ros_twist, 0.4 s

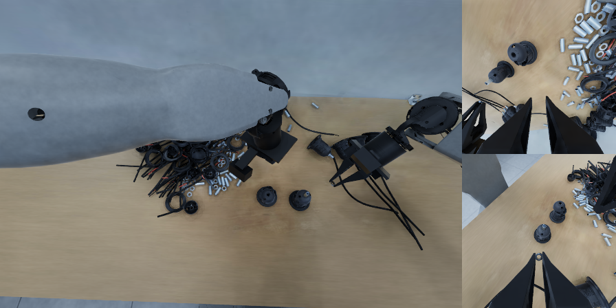R 416 -111 94, -41 57 -71, 81 58 -1, 12. L 465 46 98, -3 -22 -98, 60 78 -19, 24. Base. Head 0 62. Camera 247 122 573, 42 4 -91, 8 -100 -1

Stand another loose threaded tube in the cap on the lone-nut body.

right_twist: {linear: {x: 0.000, y: 0.000, z: 0.000}, angular: {x: 0.00, y: 0.00, z: 0.00}}
right_gripper: {position: 0.000}
left_twist: {linear: {x: 0.034, y: 0.076, z: -0.049}, angular: {x: 0.09, y: -0.44, z: -0.38}}
left_gripper: {position: 0.024}
cmd_vel: {linear: {x: 0.000, y: 0.000}, angular: {z: 0.000}}
head: {pan: 0.00, tilt: 0.00}
